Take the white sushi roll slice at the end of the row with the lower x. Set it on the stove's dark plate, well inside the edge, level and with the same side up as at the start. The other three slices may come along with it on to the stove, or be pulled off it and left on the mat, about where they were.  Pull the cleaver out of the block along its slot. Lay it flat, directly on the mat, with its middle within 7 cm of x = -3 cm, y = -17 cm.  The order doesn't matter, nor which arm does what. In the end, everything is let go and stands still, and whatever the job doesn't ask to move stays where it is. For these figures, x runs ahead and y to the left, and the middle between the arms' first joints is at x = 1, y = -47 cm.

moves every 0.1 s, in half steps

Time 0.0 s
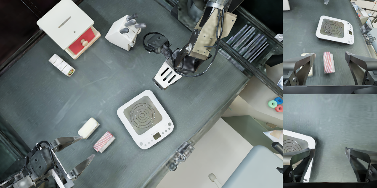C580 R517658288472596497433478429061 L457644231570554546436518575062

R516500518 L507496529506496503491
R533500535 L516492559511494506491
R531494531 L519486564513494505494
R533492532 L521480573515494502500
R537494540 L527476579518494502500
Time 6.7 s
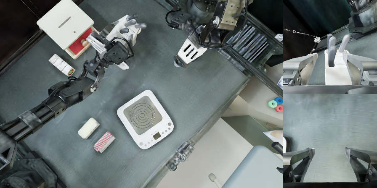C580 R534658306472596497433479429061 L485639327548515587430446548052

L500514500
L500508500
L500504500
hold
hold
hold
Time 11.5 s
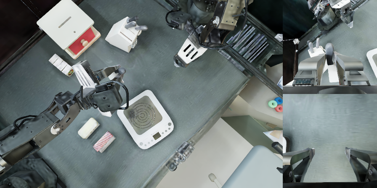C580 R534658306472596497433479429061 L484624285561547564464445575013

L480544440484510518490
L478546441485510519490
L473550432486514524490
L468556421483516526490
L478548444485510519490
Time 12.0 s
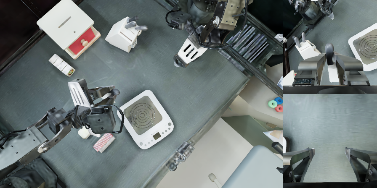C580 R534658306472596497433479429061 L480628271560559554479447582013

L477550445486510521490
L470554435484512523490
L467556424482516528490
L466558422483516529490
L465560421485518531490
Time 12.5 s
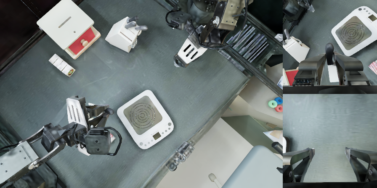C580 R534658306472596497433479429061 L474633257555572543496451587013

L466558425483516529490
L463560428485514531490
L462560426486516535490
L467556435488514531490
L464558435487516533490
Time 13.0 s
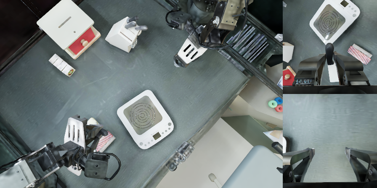C580 R534658306472596497433479429061 L468639243545584532517457589013

L459560432487518536490
L465554442488514531490
L464554441490514534490
L457560436490518539490
L467550449490514531490
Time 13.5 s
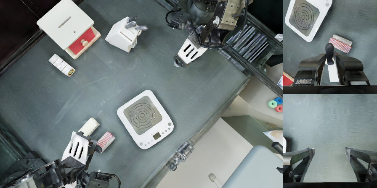C580 R534658306472596497433479429061 L463646230531592523537466587013

L462552450492514532490
L455560446493518539490
L449568433493524545490
L447572432493524545490
L454560450493516534490
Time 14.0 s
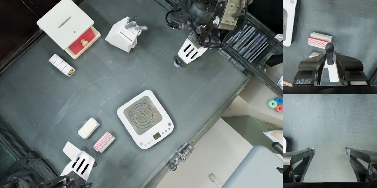C580 R534658306472596497433479429061 L456653219513598518556478580013

L455562454495516532490
L449570454493516537490
L454564456493516534490
L456564464495510530490
L459564473495508527490
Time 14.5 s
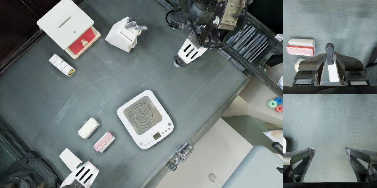C580 R534658306472596497433479429061 L451663211499599515568490573013

L461562476496508525490
L467550482496504520490
L469546488497502517490
L472544493498500515490
L472542493498500515490
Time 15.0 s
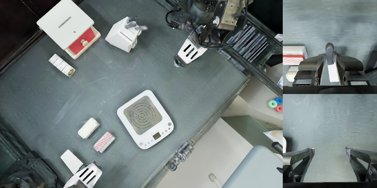C580 R534658306472596497433479429061 L449670209494599514571495570013

L473538495498498513490
L472536493498498513490
L472536493498498513490
L472536493498500513490
L472530496498500513490
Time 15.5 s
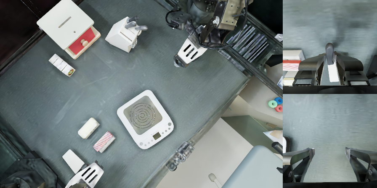C580 R534658306472596497433479429061 L449673208493599514571496570013

L472524496498498513490
L472520496498498513490
L472520496498498513490
L473518498500498511490
L473518498500498511490
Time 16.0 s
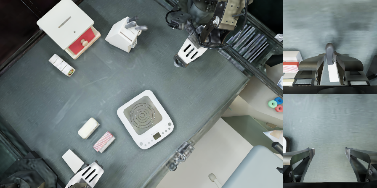C580 R534658306472596497433479429061 L448675208490599513571498570013

L479514498500500508490
L486508497
L493504498
L496502498
hold
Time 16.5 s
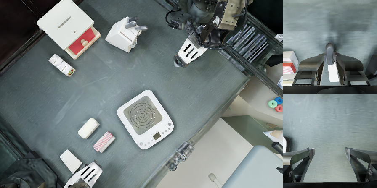C580 R534658306472596497433479429061 L446676208487598513571500570013

hold
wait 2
R471498492507500505491 L501498501499498499534
R441498484512498508491 L501496501499498499534
R437498482511500509495 L501498501500500500526
R431496479512500510500 L501496501500500500507
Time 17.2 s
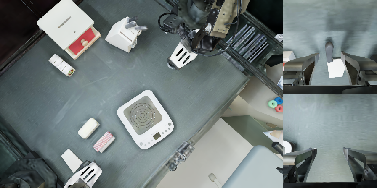C580 R526659304469595503434480428053 L445676207487598513571500570045

R426494476515498510500 L501494501
R417494476517498512500 L503492500
R413494477517500512500 L504480502
R412494478515500513500 L506466500
R410494477515498513500 L508456500
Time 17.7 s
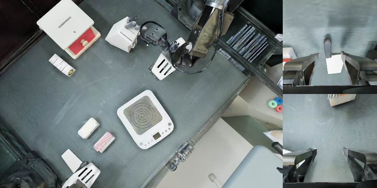C580 R509659299461591515436485424053 L444673207486598513571501570045

R438494484511498509500 L511466500
R438494486511500509500 L511462500
R428492485512500510500 L511452503
R413492483515500513500 L513442502
R435492489511500509500 L511458500
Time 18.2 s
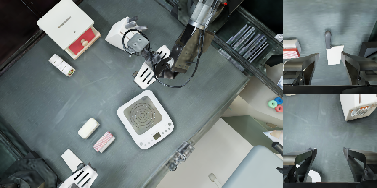C580 R495659296455586524438488423053 L444664208486598513571501571045

R435490489511498509500 L511476500
R425490487512498510500 L511488500
R411490487515498513500 L513492502
R435490492510500510500 L513492502
R435488492510500510500 L510494502
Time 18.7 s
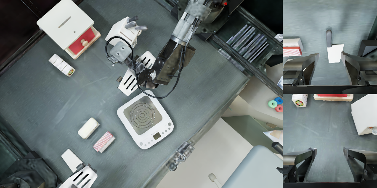C580 R481659294449580531440493421053 L445662208486598513571500570045

R424488491511500512500 L506496500
R410486491514500515500
R435486495510500510500
R435486498510500510500
R424486494511498512500
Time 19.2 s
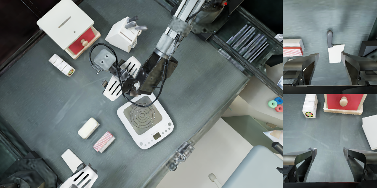C580 R467659292444573538441497419053 L446662208487598513571500570045

R410486497512500513500
R434484499507500510500
R433484502505500509500
R424486500505500509500
R416488501505500509500
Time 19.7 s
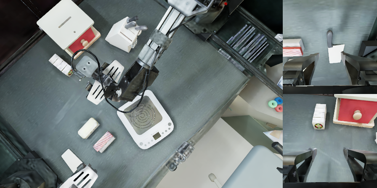C580 R453661292440568543442500418053 L446662208487598513571500570045

R433486505503502509500
R445486505501502507500
R450486502500500506500
R452486504
R456484505497502506500
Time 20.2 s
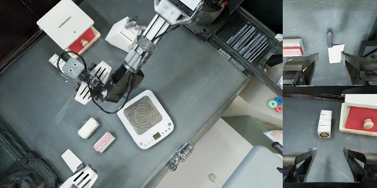C580 R443662293439566545442502419053 L446662208487598513571500570045

R462482503497502506500
R467482500497500506500
R472482499497500506500
R473480503
R474480502
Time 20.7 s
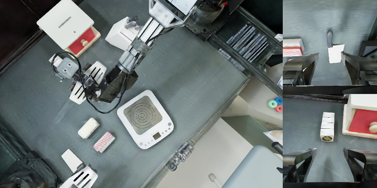C580 R439664293439566545442501419053 L446662208487598513571500570045

R474478502
R474478502
R480478502
R484476501
R487476501
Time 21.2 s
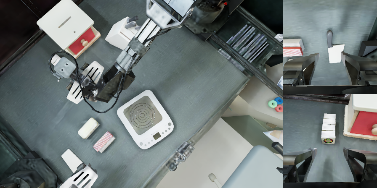C580 R436664293439565545442501419053 L446662208487598513571500570045

R487476501
R487476501
R487476498
R490478501
R493484501
R496486498
R497486497
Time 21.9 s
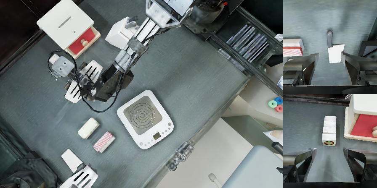C580 R435663293439565545441500419053 L446662208487598513571500570045

R499488499
R499492499
R500494500
hold
hold
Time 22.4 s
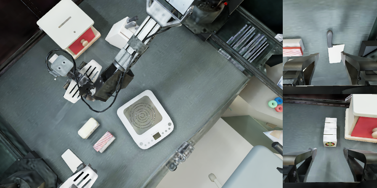C580 R435661293438565544441499419053 L446662208487598513571500570045

hold
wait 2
R488514508
R478526515
R472536523
R472544523
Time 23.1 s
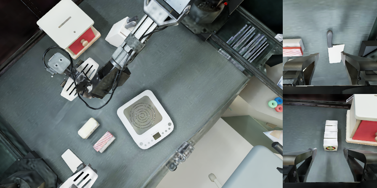C580 R431662296437564544441498419053 L446662208487598513571500570045

R477546519
R485534511
R490532507
R491532505
R491534508
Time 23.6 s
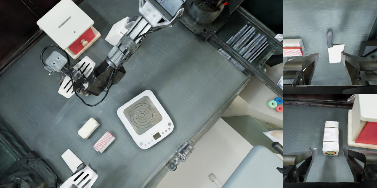C580 R428666298437564544441498419053 L446662208487598513571500570045

R491532508
R491530508
R494530505
R493528507
R494526505
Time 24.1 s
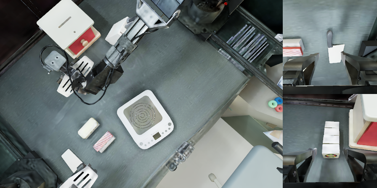C580 R426668299437564544441498419053 L446662208487598513571500570045

R497526506
R500522503
R501520501
R501520501
R501520501
R501520501
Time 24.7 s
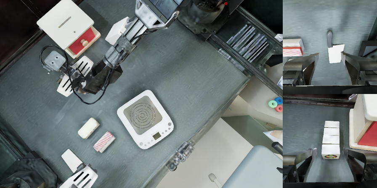C580 R425670300437564544441499419053 L446662208487598513571500570045

R501516501
R501508501
R500506500
hold
hold
